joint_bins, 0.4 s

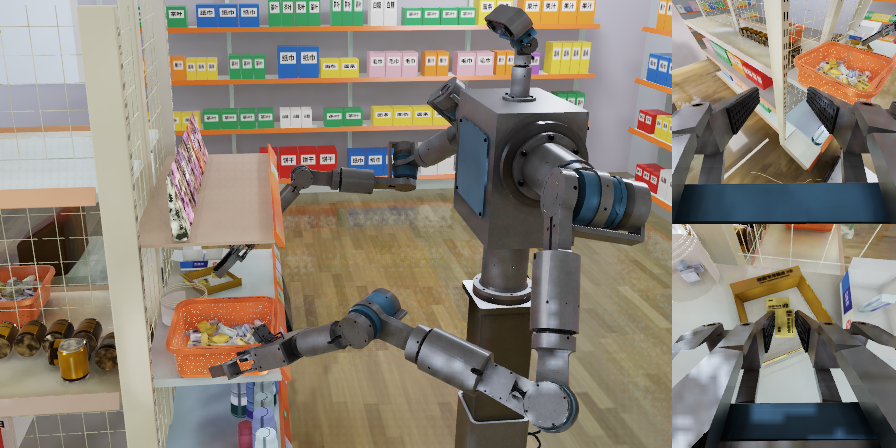R joints 131 -45 -116 -67 59 53 -12, 654 -498 38, 69 12 -71, 17 -99 0, 26. L joints -101 -57 124 -111 -41 39 8, 601 212 148, 61 -61 -50, -71 -71 0, 63. Torso joints 267. Base. Camera 522 1462 886, -10 -93 -34, -99 10 0

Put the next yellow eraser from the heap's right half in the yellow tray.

130 128 128 129 128 129 128 112 128 128 128 128 128 128 128 169 128 128 128 128
